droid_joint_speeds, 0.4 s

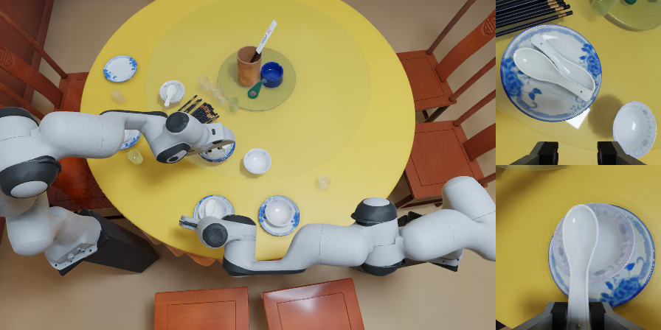R joints 41 72 -37 -52 21 129 147, 15 163 107, 28 23 -93, -19 -94 -29, 16. L joints -18 15 5 -129 -3 163 -25, 293 141 192, 16 -28 -95, 16 -94 30, 29. Camera -225 -5 1264, 39 2 -92, 1 -100 -1

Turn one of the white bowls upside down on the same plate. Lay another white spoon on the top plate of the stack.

[0.01, -0.10, -0.01, -0.14, 0.06, 0.05, -0.23, 0.97, 0.10, -0.22, 0.05, -0.21, 0.05, -0.16, 0.21, 0.60]
